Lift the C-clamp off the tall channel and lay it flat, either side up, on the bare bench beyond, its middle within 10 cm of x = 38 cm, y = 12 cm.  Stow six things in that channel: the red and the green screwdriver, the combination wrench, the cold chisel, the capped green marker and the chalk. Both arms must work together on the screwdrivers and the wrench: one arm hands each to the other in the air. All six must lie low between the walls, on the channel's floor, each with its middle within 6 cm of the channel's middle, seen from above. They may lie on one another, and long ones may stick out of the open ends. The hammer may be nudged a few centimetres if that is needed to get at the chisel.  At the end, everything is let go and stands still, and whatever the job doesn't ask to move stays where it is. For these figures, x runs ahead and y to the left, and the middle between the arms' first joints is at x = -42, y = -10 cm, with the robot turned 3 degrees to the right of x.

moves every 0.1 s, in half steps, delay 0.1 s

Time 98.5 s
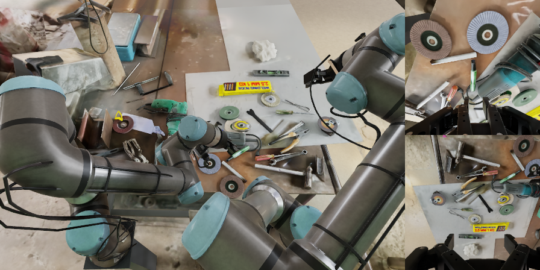C556 R589637388499588547400500498087 L527709379548582532445500583028

L499504498
L498504499
L498504501
hold
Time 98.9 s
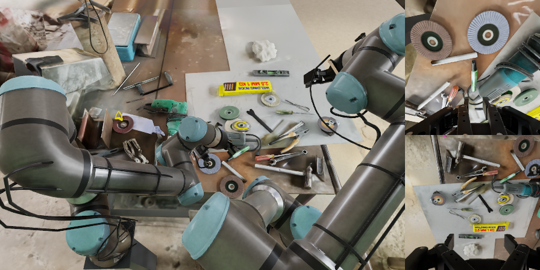C556 R589637388499588547400500498087 L527710378548582531445500584028

hold
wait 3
L501510502
L501522502
L502534501
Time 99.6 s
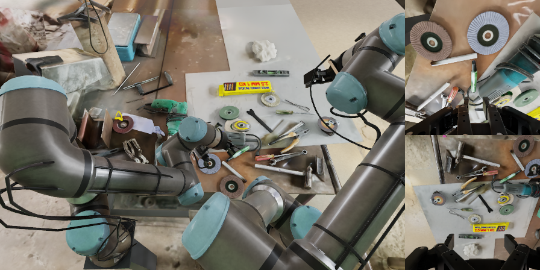C556 R589637388499588547400500498087 L527710378548582531445500584028

L502542501
L502546501
L502548501
L502550501
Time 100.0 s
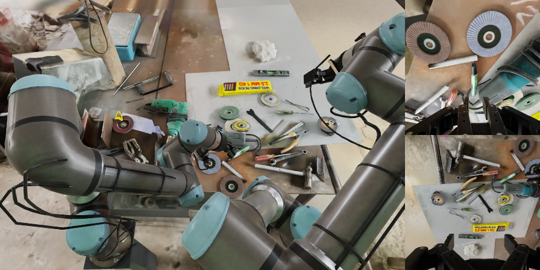C556 R589637388499588547400500498087 L528714378548582531445500584028

L502550501
L501542502
L501542502
L501542502
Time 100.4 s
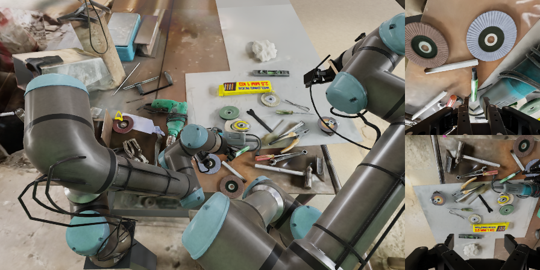C556 R589637388499588547400500498087 L528720379548582531445500584028

L502544501
L502546501
L502548501
L502550501
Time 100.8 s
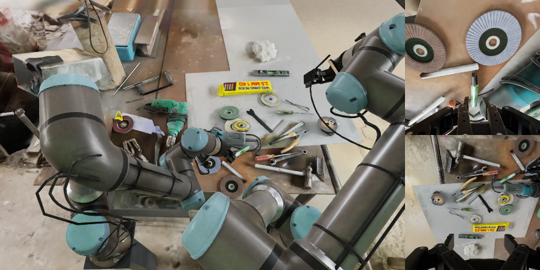C556 R589637388499588547400500498087 L528725379548582531445500584028

L502550501
L502550501
L502542501
L502540501
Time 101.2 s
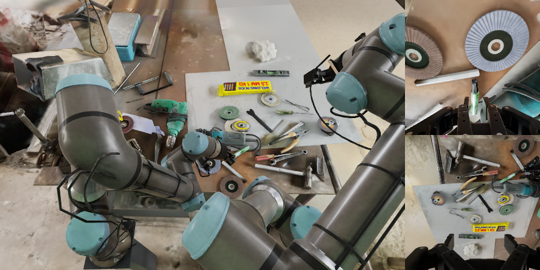C556 R589637388499588547400500498087 L528732379548582531445500584028

L502540501
L500538500
L500536500
L500528500
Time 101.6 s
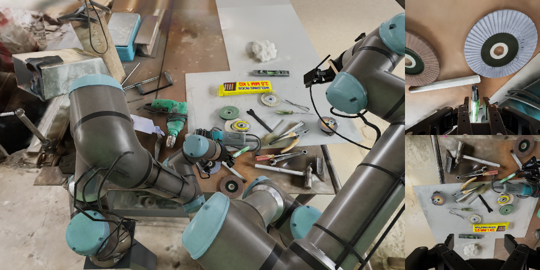C556 R589637388499588547400500498087 L529736379548582531445500584028

L500522500
L500516500500500500473
L500510500500500500473
L500506500500500500473
